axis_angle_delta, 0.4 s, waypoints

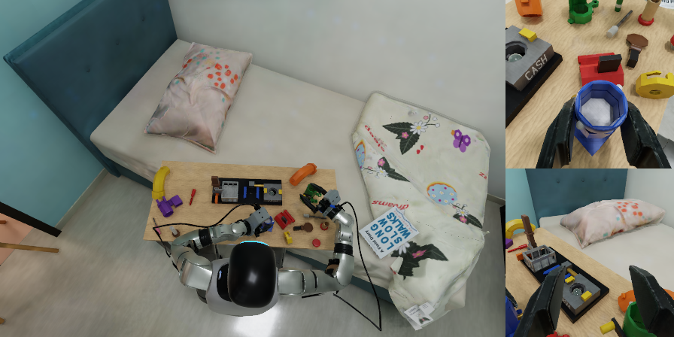R 333 -214 289, 67 75 0, 75 -67 0, 60. L 246 -77 163, 45 -74 -49, -86 -52 -1, 38. Camera -105 -14 1226, 48 1 -87, 6 -100 2

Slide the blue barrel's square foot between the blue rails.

right position: 0.0 0.0 0.0; rotation: -0.63 -0.69 0.35 0.1
left position: 7.8 7.3 -0.5; rotation: 0.01 0.00 1.00 16.2; gripper: 0.0
